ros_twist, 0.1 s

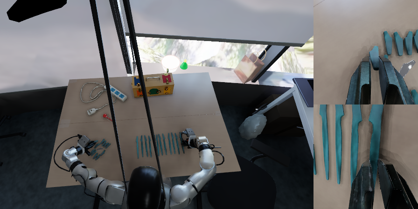R 302 -194 16, 12 45 -88, 25 -88 -41, 9. L 253 387 33, 61 -41 -67, -54 -84 2, 10. Camera 42 -28 1021, 47 3 -88, 9 -100 1

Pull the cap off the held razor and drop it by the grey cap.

right_twist: {linear: {x: -0.003, y: -0.001, z: -0.002}, angular: {x: 0.00, y: 0.00, z: 0.00}}
right_gripper: {position: 0.000}
left_twist: {linear: {x: -0.006, y: -0.007, z: -0.006}, angular: {x: 0.00, y: 0.05, z: -0.02}}
left_gripper: {position: 0.000}
